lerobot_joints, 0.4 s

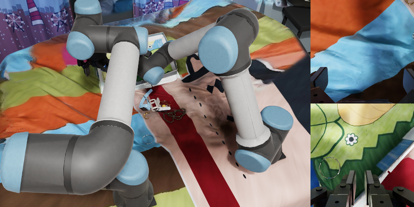R joints -147 -62 105 -145 -120 79, 525 66 100, 42 -33 -85, -74 -66 -10, 12. L joints -203 -117 115 -89 -89 17, 335 284 325, 1 1 -100, -64 -77 -2, 85. Camera -489 377 1104, 61 -23 -76, -35 -94 0
{"right_j1.pos": -147.5, "right_j2.pos": -61.9, "right_j3.pos": 104.9, "right_j4.pos": -144.8, "right_j5.pos": -120.4, "right_j6.pos": 79.2, "right_grip.pos": 14, "left_j1.pos": -203.4, "left_j2.pos": -116.5, "left_j3.pos": 115.4, "left_j4.pos": -89.3, "left_j5.pos": -89.1, "left_j6.pos": 16.6, "left_grip.pos": 100}

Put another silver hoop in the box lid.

{"right_j1.pos": -145.7, "right_j2.pos": -72.0, "right_j3.pos": 126.6, "right_j4.pos": -161.4, "right_j5.pos": -115.7, "right_j6.pos": 59.2, "right_grip.pos": 14, "left_j1.pos": -203.4, "left_j2.pos": -116.5, "left_j3.pos": 115.4, "left_j4.pos": -89.3, "left_j5.pos": -89.1, "left_j6.pos": 16.6, "left_grip.pos": 100}
